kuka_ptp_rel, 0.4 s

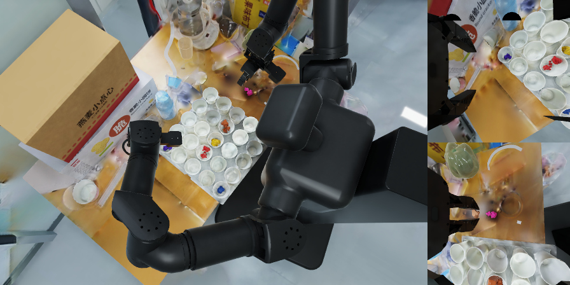R joints 28 -144 21 -144 23 9 21, 263 -337 70, 17 -5 -98, 25 97 -1, 28. L joints -125 32 -136 -110 4 12 -61, 475 166 154, 27 16 -95, -50 86 0, 108. Camera 135 281 1184, 11 -26 -96, -91 -41 0

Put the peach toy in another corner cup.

R: PTP_REL {A1 -3.71, A2 -2.23, A3 -1.12, A4 -1.55, A5 -0.40, A6 -1.74, A7 0.07}
R: GRIP(0.0)
